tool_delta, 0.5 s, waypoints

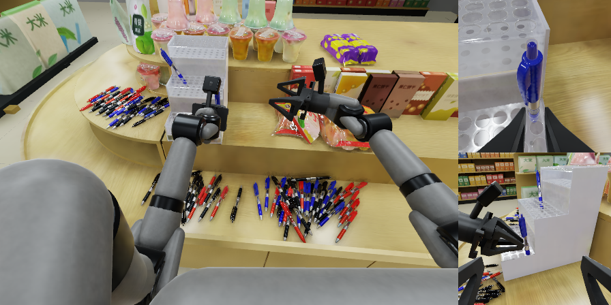R 136 338 558, -92 0 38, 38 1 92, 89. L -35 423 587, 23 44 87, 97 1 -26, 17. Base. Camera 661, 0 72 70, 100 0 0

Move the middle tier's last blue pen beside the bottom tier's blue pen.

R500500500 L496447437495495479499 B500500499
